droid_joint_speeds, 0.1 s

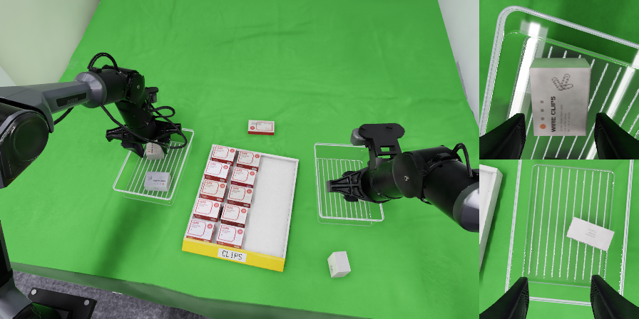R joints 16 89 -48 -4 32 6, 322 -225 126, 35 9 -93, 20 -98 -2, 45. L joints -8 124 -83 -2 52 -24, 404 234 34, 0 -1 -100, 24 -97 1, 50. Camera 12 -38 689, 51 8 -85, 15 -99 0

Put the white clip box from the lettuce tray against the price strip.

[0.00, 0.00, 0.00, 0.00, 0.00, 0.00, 0.56, 0.00, -0.01, 0.01, 0.00, -0.01, 0.00, 0.51]
